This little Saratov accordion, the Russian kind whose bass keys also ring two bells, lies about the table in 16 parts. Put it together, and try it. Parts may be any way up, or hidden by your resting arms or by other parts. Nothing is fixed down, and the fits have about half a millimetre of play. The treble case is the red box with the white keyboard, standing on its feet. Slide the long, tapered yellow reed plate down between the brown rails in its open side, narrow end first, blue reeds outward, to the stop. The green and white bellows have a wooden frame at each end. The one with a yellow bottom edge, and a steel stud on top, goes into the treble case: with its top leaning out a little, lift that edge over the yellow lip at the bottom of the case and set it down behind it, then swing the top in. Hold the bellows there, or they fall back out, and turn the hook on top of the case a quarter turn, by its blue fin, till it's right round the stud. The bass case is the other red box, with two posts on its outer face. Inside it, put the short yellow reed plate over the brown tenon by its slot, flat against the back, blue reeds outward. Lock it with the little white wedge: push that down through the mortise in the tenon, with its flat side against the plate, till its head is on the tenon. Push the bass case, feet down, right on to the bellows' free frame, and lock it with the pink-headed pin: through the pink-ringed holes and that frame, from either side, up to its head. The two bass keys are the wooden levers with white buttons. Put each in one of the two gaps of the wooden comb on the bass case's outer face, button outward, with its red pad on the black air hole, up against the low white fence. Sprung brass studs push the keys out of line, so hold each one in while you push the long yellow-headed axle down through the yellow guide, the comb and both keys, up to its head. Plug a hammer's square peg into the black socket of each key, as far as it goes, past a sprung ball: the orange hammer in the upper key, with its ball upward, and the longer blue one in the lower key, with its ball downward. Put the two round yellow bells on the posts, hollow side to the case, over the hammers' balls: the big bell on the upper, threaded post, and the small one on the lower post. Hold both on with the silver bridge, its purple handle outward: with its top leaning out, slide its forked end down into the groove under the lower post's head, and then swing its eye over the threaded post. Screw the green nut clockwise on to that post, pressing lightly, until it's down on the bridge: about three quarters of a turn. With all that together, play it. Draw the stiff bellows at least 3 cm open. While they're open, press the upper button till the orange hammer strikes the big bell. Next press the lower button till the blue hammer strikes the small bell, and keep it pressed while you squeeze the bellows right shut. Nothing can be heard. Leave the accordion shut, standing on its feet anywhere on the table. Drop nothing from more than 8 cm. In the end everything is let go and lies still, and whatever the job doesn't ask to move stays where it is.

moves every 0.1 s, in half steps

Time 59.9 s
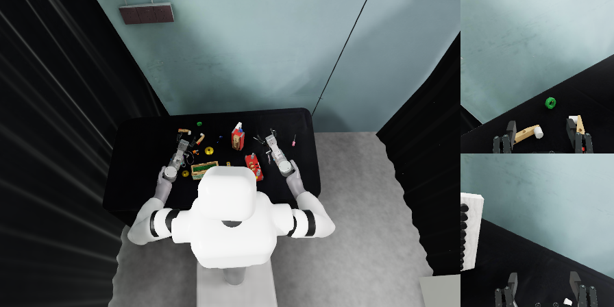C561 R548794447467516593586465536073e597764311 L440797443524513596591530473073e407765302

R509488475 L492488472
R517474449 L487476447
R524474438 L482474437
R524478436492500500500 L484478435492502500500
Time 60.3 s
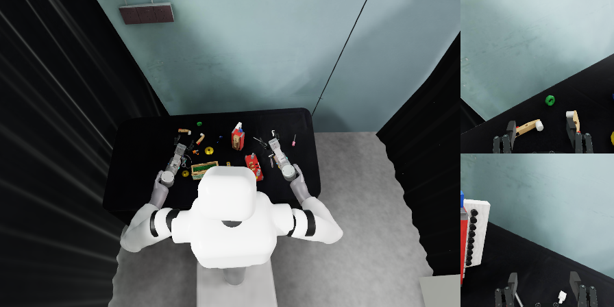C561 R551789438467516593587466536073e602760303 L438792433524514596592529473073e402761294

R522480433484500501500 L484478433484502499500
R520476435484498501500 L486476435484502499500
R518474437482498501500 L492470436482502499500
R516470437480498499500 L494466436480504499500
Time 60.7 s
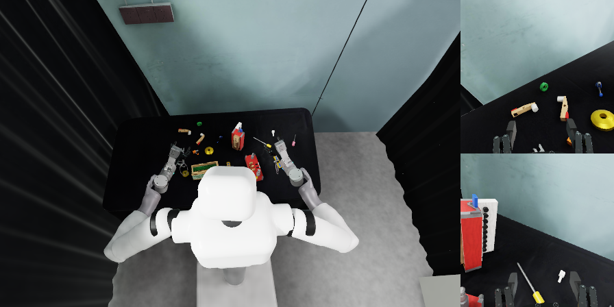C561 R556785425467528590587472541073e612751294 L435787420526526593592523468073e393751284

R514466439482498499500 L496460440482504501500
R512458437474500500500 L500454440474504502500
R510450431468500500500 L508442437468504500500
R503438442468498500500 L513432449468504502500
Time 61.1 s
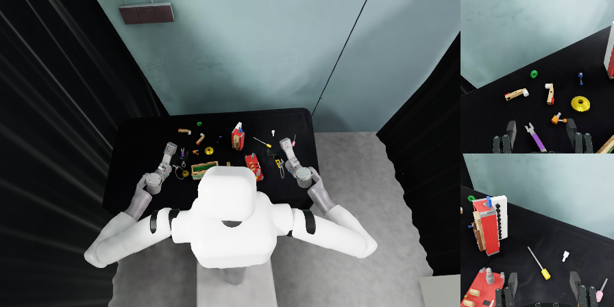C561 R558777414466542584588481545073e619739288 L435779409528542587592516463073e385738279

R503446452466500500500 L516436459468504502500
R498448466468500498500 L514440473470502502500
R497452476470502498500 L515444483470500502500
R497458490472504498500 L512452495470500502500
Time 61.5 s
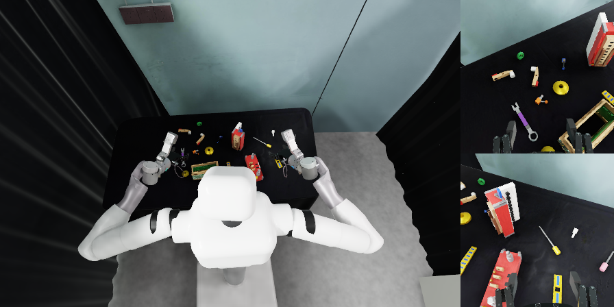C561 R558769404467566568588496547073e623732292 L439769400529566570591503459073e381732285

R498466498472504500500 L508460504472502502500
R500478506486502499500e515464543 L498474508486500503500e479456547
R503486510e513466517 L495482512e485460517
L494500502
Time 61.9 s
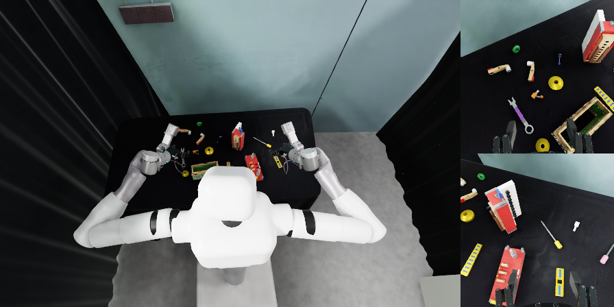C561 R558765404469572562589500545073e625728299 L439765401529572563591500459073e378727294

hold
hold
hold
L504454502
L510406505500502500500
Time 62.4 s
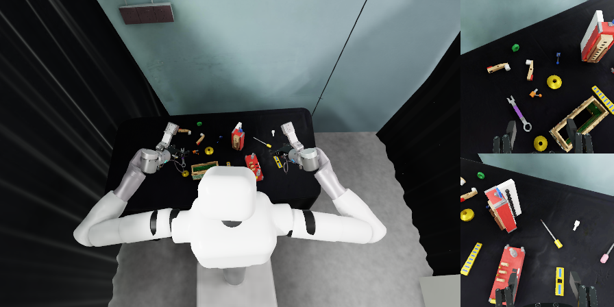C561 R558765404469572562589500545073e625728299 L440761400529573561591498459073e377726296

L529382518506506500500e489458559
L544388525506504502500e499482584
L552418529506502504500
L568438532508506500500
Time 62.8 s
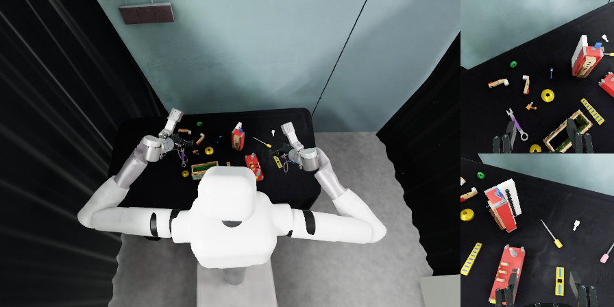C561 R558765404469572562589500545073e625728299 L447745403529573562591499458073e378724309

L572454528506506498500e519494587
L545472517e507476550
L545486517502504502500
L559498521
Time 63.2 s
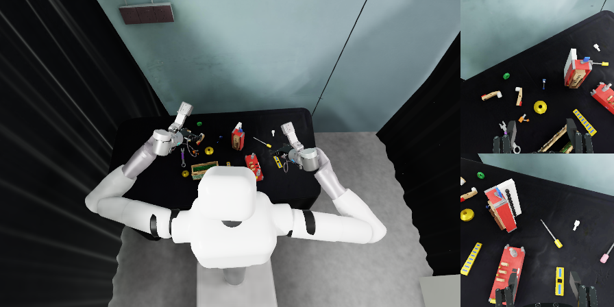C561 R558765404469572562589500545073e625728299 L459739409530572563590500456073e381723323

L576498524
L551498515e512476541
L551506515502506498500e510472533
L551512523
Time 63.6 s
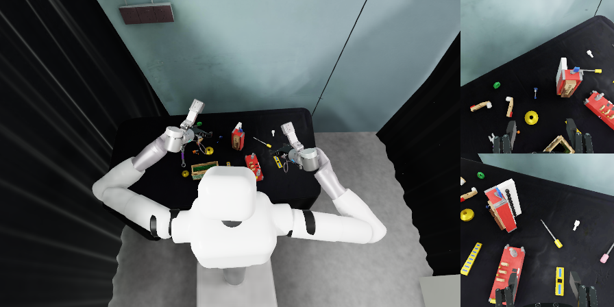C561 R558765404469572562589500545073e625728299 L470740413532571563589500455073e386722334

L569520522
L549512513
L547518513e518482531
L553526521500502500500e524482537
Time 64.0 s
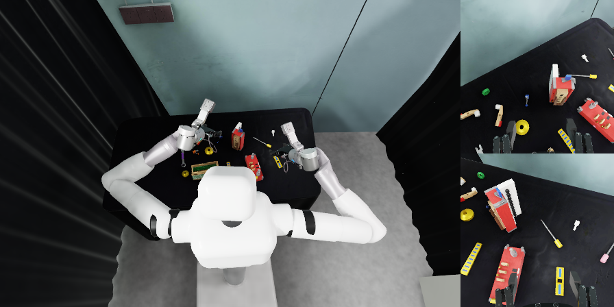C561 R558765404469572562589500545073e625728299 L480744417533571562589499454073e392722342

L563532522
L543520513
L541526512500504500500
L547538519e530508526
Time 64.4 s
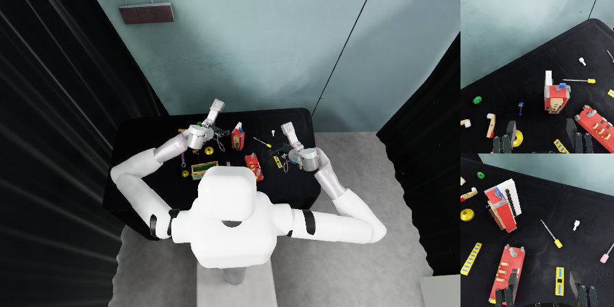C561 R558765404469572562589500545073e625728299 L489749421533570563588500453073e398723348

L561550516498504500500e538510530
L539530512
L535534510500504498500
L537548516
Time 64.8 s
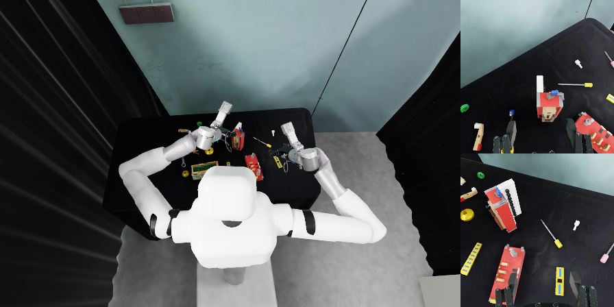C561 R558765404469572562589500545073e625728299 L498757424535570563587500451073e403726352

L541558512
L533542508
L520534507498504500500
L514532507
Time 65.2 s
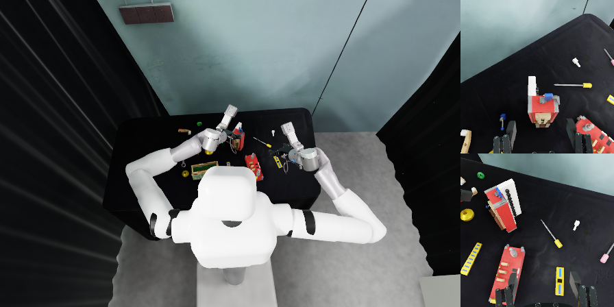C561 R558765404469572562589500545073e625728299 L503765427536570562587500450073e408729354

L510532505
L512528503
L510522503
L508518502
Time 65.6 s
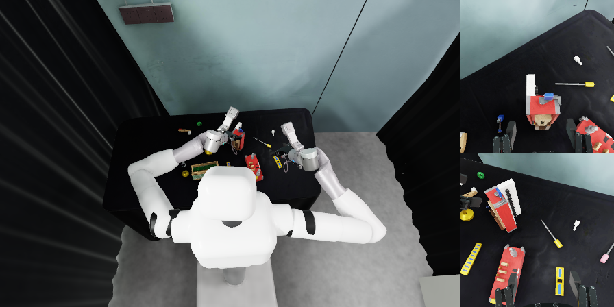C561 R558765404469572562589500545073e625728299 L504770428536571561587500450073e409731354

L508514502
L508514502
L508514502
L506514502
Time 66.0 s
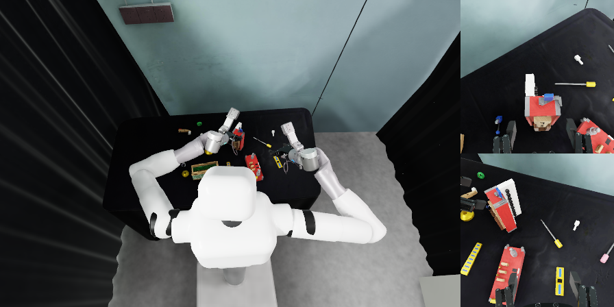C561 R558765404469572562589500545073e625728299 L505773429536571561587500450073e410732354

L506508500
L504502498
L504500498
L504500498
L504500498
L504500498
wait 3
L506514506
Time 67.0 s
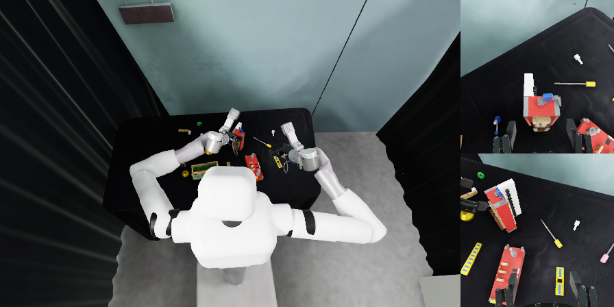C561 R558765404469572562589500545072e625728299 L506774429536570561586500450073e411733354

L511526511
L507528512
L505520512
L505516512
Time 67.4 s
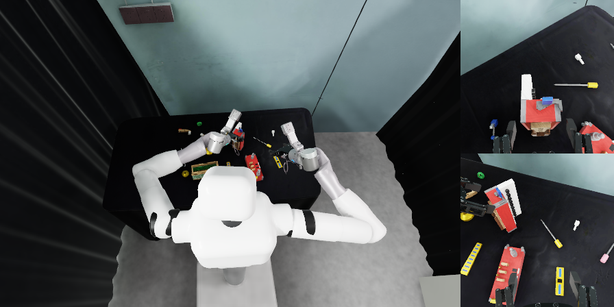C561 R558765404469572562589500545072e625728299 L507778431536571561586500449073e413734355

L505514510
L502510508
L502508508
L505510510
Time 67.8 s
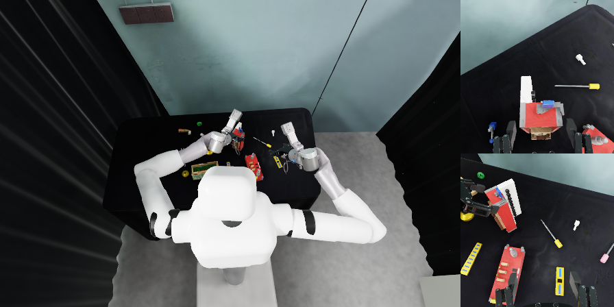C561 R558765404469572562589500545072e625728299 L508780433536571561586500449073e414734355

L505512510
L504510508
L500506504500502500460
L500502502500502500460
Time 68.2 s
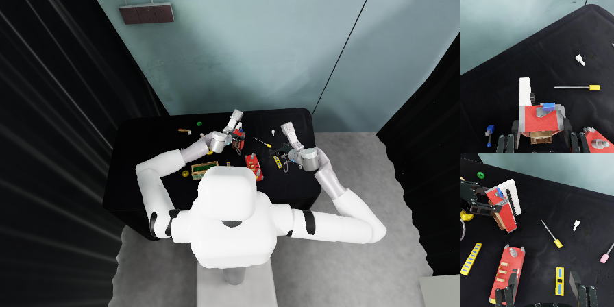C561 R558765404469572562589500545072e625728299 L509782434537570561586499449060e415735356

L496502502500500500460
L496502502500498500460
L496500502500498500460
L496500502
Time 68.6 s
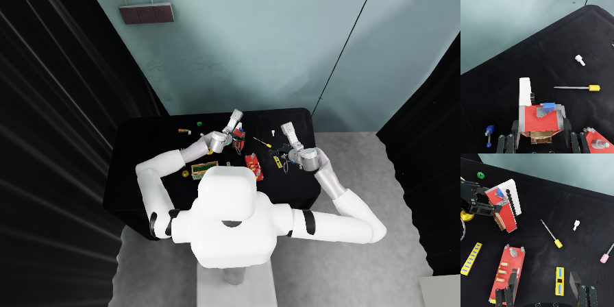C561 R558765404469572562589500545072e625728299 L509782434537570561586499449060e415735356

L496500502
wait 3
L500488500500508502490
L504476500500518502490
L516472503502526500490
L526472506504530498490
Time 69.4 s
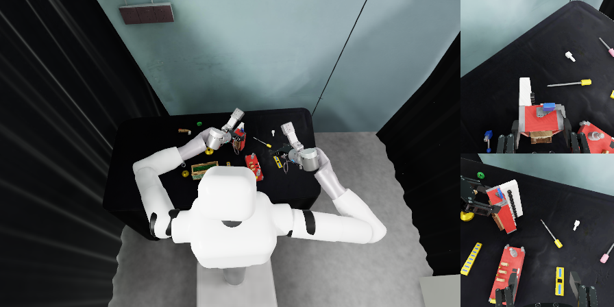C561 R558765404469572562589500545072e625728299 L511780433544571554578499437060e414731357

L530480504502532498490
L532486504502530498490
L520488505504516500490
L524490503504518498490
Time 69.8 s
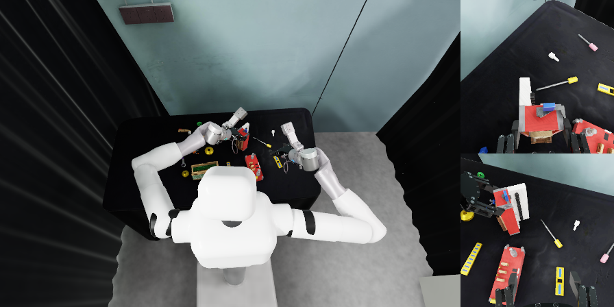C561 R558765404469572562589500545072e625728299 L515779433553571546565499424060e414726359

L528492500502524498490
L524492503502520498490
L516494505504514498490
L514500501502514498490
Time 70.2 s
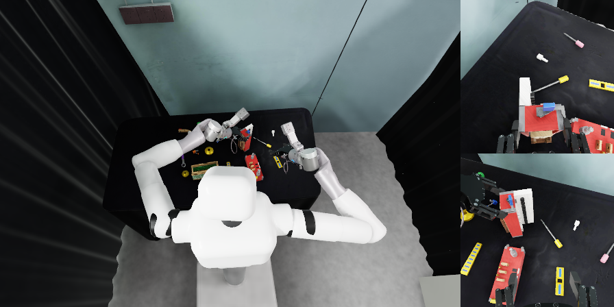C561 R558765404469572562589500545072e625728299 L518781433559571538555499417060e415723360

L514502501502514498490
L512498503502510498490
L510498499
L508500498
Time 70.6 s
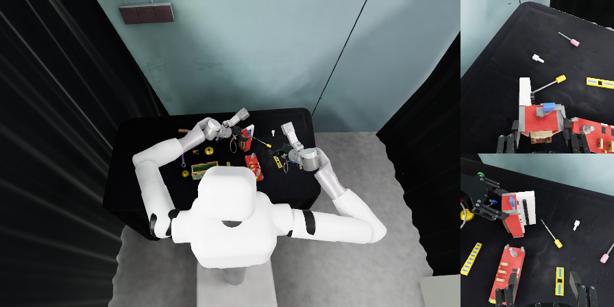C561 R558765404469572562589500545072e625728299 L519782434561571536551499414060e416722361

L508500498
L508500498
L506500496
L506500496
L506500496
L506500496
L504500496
L504500498
L504500498
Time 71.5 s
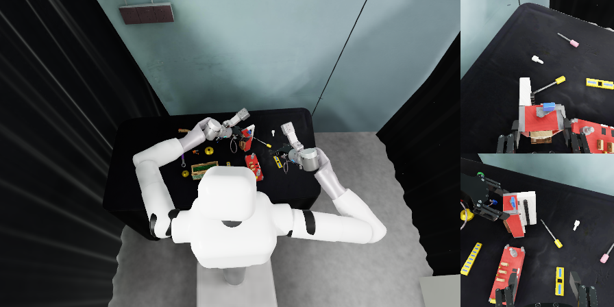C561 R558765404469572562589500545072e625728299 L519782434561570536551500414060e416722361

hold
hold
hold
L500500498500500500514
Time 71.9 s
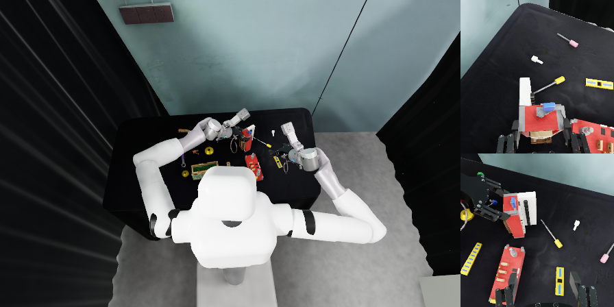C561 R558765404469572562589500545072e625728299 L520782434562570536550500414061e416722361

L500500498500500500513
L500500500500500500511
L498500502
L498500502
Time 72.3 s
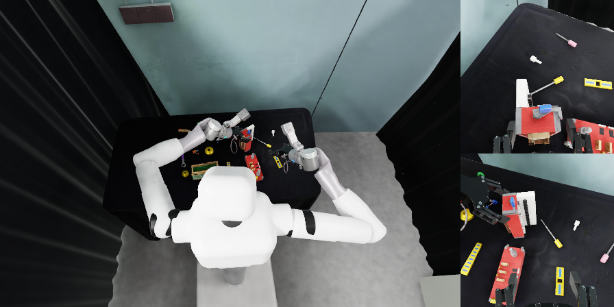C561 R558765404469572562589500545072e625728299 L520782433562570535550499413072e416723361

hold
hold
L481478491
L463454480
Re510468503 L455438481
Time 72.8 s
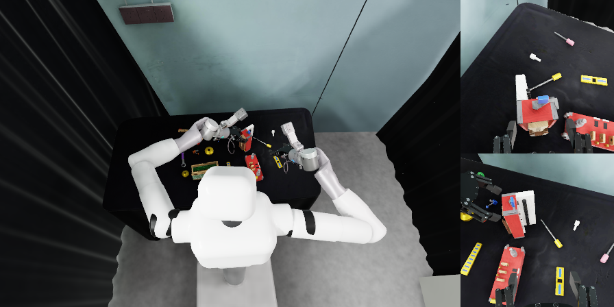C561 R557765404468572562589500545072e625727299 L515777430562571535550499414072e412720359

Re512462503 L471456490
R504502500 L475460483502500500469
L468452470500500500469
L462440466502500500480
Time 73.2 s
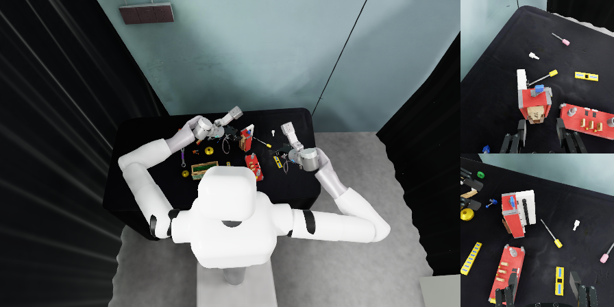C561 R558765404469572562589499546072e626724299 L509768425562571535550499414044e404717355

Re506472504 L475458479
Re508470504 L478472469506508502500
L473476450510514501500
L480484465506510502500e468498472
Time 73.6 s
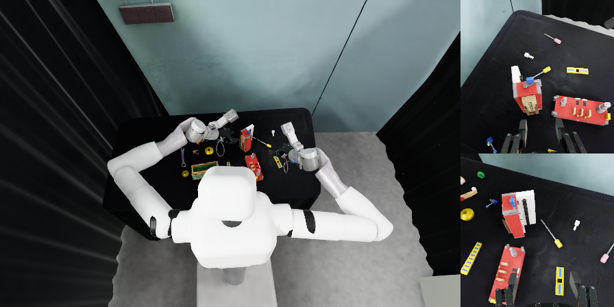C561 R558765404469572562589500546072e626721300 L505763418563570535546503411042e397714350

L486496475508516504500
L490500473516528505500
L488506467516532507500
L488508467517534509500
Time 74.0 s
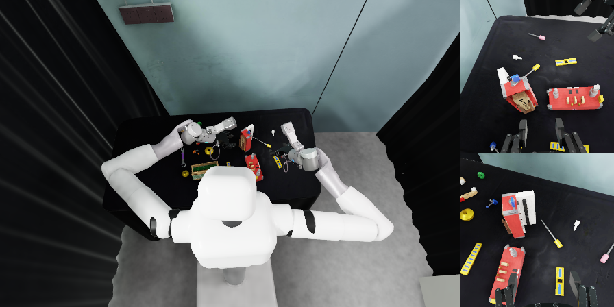C561 R558765404469572562589500546072e627721300 L503763412566569529529513405042e394712347

Re502486502 L490512469517534509500
Re502486502 L490516469515532509500
L492518468513532511500
L492520468513534513500
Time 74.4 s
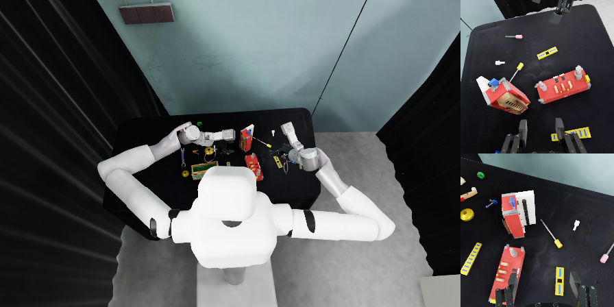C561 R558765404469572562589500546072e627719300 L501766406568571520503525403042e392709345

L494522472513534513500
L496524472513532513500
L498526474513532515500
L498526472511534515500
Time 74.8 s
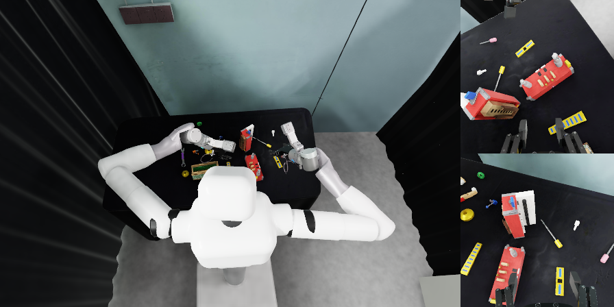C561 R558765404469572562589500546072e627719300 L500772399563577510473533410042e393706347

L500528474511534515500
L499530478513532517500
L499532476511532519500
L501532478511532519500e521500521
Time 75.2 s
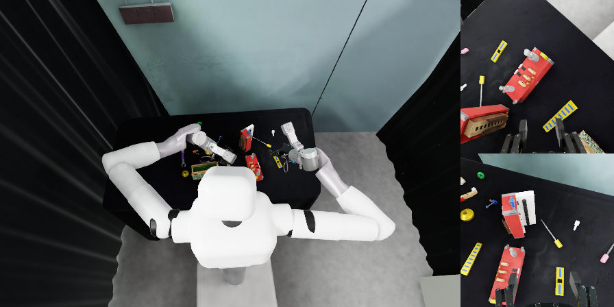C561 R558765404469572562589500546072e627719300 L500778394556583503451536420042e396705350

L501532480511532519500e525502523
L503532478509530519500
L501534482511530521500
L501534484511530521500
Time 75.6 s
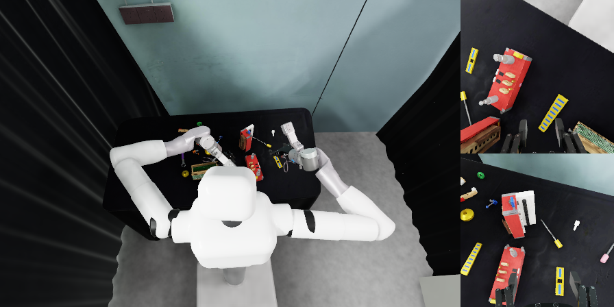C561 R558765404469572562589500546072e627719300 L500785390541591499428532439042e403704356

L501534484511530523500
L501534486511528523500
L501534488511528523500
L499534490514528525500
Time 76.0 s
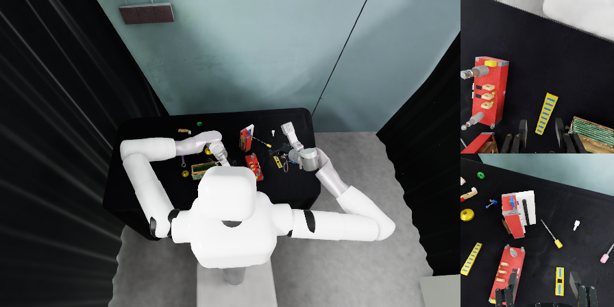C561 R558765404469572562589500546072e627719300 L500792388527596500414524455042e410702361

L500534492514528525500
L500534492514528525500
L500534496514526527500
L500532498514524527500
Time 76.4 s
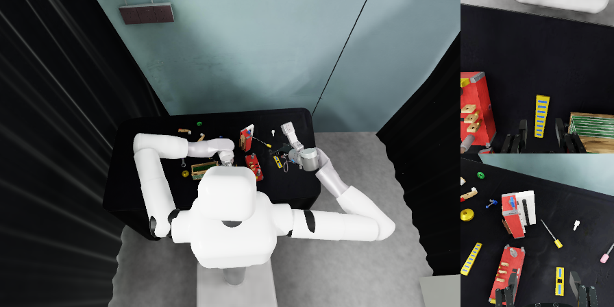C561 R558765404469572562589500546072e627719300 L499800386507599507403508477042e422700366

L502518500509514515500
L500514500504508508500
L498518504504504506500e522490505
L498520502502504504500e522490505
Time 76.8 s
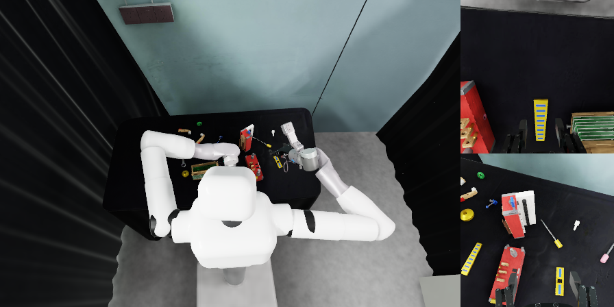C561 R558765404469572562589500546072e627719300 L500803386502599510402503483042e428699368

L498514504502504504500
L498512504502504504500
L500514502502504504500
L500516500502502504500
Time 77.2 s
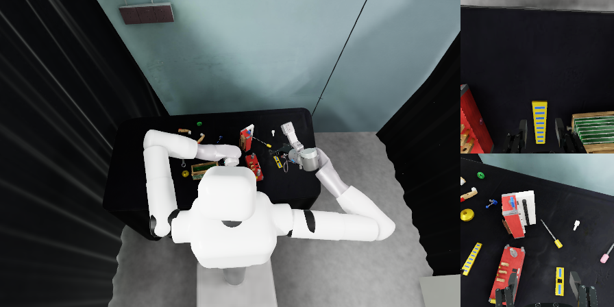C561 R558765404469572562589500546072e627719300 L499806387499599512401501486042e431699368

L500512500
L500506500
hold
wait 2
L500516504
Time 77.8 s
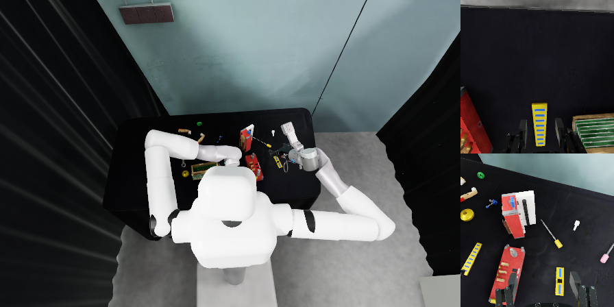C561 R558765404469572562589500546072e627719300 L499808387499599513401500486042e432700369

L500530506
L500530502
L500524500
L500520502
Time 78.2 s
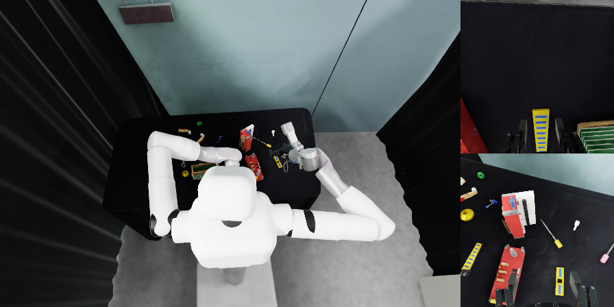C561 R558765404469572562589500546072e627719300 L499813388498599513401500486042e434703369

L500518502
L500512500
L500512498e496518498
L500512500e496522498
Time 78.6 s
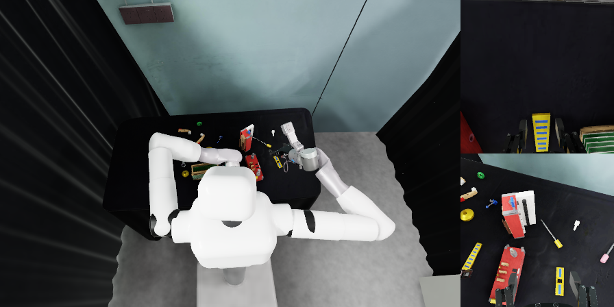C561 R558765404469572562589500546072e627719300 L500816388498599513401500486042e434706369

L500514500
L498512502
L500506500500500500485
L500502500500502500485
